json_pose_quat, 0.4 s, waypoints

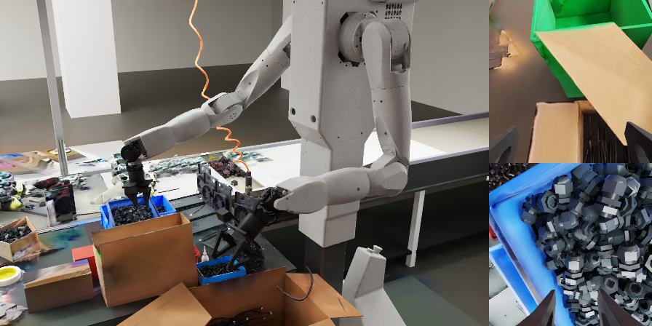R 638 -310 193, -7 14 -99, 85 -51 -13, 35. L 601 303 275, 79 10 -61, 0 -99 -15, 89. Base. Head -20 60. Camera 1089 1300 958, -46 -82 -34, -87 48 0
{"right": {"position": [0.638, -0.310, 0.193], "rotation": [0.078, -0.869, -0.488, -0.006], "gripper": 0.035}, "left": {"position": [0.601, 0.303, 0.275], "rotation": [0.070, -0.897, 0.031, -0.435], "gripper": 0.089}, "base": [0.000, 0.000, 0.000], "head": [-0.344, 1.055]}

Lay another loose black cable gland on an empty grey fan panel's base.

{"right": {"position": [0.628, -0.306, 0.150], "rotation": [0.078, -0.870, -0.487, -0.001], "gripper": 0.036}}
